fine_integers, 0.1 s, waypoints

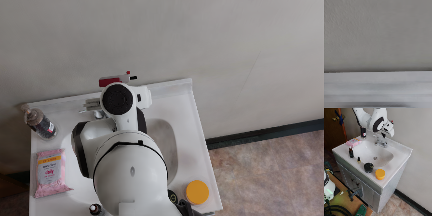R 639 -48 115, 48 5 -88, -3 -100 -8, 0. Camera 169 -103 949, 44 -9 -89, -22 -98 0
63877,-4764,11497,-29763,769,-7610,0

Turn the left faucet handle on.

66384,4473,11397,-28562,682,-6948,0
